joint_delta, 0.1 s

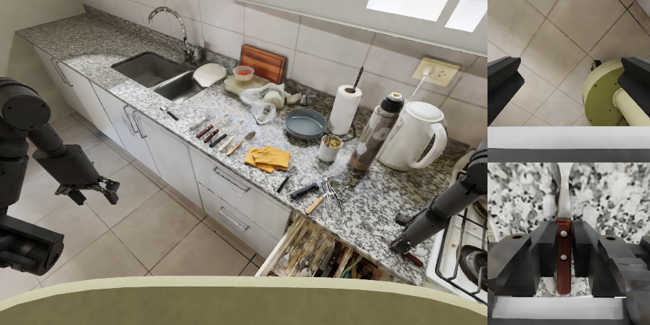R joints -21 31 5 -102 76 80 -1, 393 -451 15, 1 -1 -100, 71 -70 1, 12. L joints -126 -80 112 -110 -34 138 -40, 466 411 124, -2 -1 -100, 2 -100 1, 78. Torso joints 155. Base. Camera 117 -1 688, 66 1 -75, 1 -100 0

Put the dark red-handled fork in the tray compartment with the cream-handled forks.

R510498499493507511500488 B500500500
